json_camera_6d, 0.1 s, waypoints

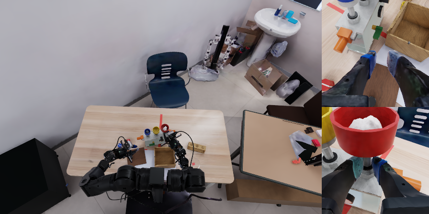R 31 179 1275, -48 -60 64, 87 -41 27, 12. L -160 277 1189, 75 -12 65, 52 72 -46, 15. Camera 1321, 1 -54 -84
{"right": {"position": [0.031, 0.179, 1.275], "rotation": [-0.102, -0.686, -0.721, 0.869, -0.414, 0.272], "gripper": 0.012}, "left": {"position": [-0.160, 0.277, 1.189], "rotation": [0.409, -0.685, -0.603, 0.520, 0.718, -0.462], "gripper": 0.015}}

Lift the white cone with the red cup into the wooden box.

{"right": {"position": [0.031, 0.171, 1.263], "rotation": [-0.096, -0.685, -0.722, 0.872, -0.408, 0.272], "gripper": 0.000}, "left": {"position": [-0.160, 0.277, 1.189], "rotation": [0.411, -0.688, -0.598, 0.520, 0.716, -0.467], "gripper": 0.016}}
